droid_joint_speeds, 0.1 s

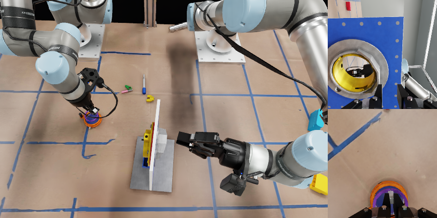R joints 89 -79 123 -128 -85 -142, 439 -223 64, -11 9 -99, 64 77 0, 7. L joints -81 -140 -52 -165 27 89, 642 92 284, -31 -95 -1, -2 -1 100, 23. Camera 850 11 814, -49 6 -87, 2 100 6

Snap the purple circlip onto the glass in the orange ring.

[-0.04, 0.04, -0.02, 0.05, 0.05, -0.05, 1.00, 0.00, 0.00, 0.00, 0.00, 0.00, 0.00, 0.75]
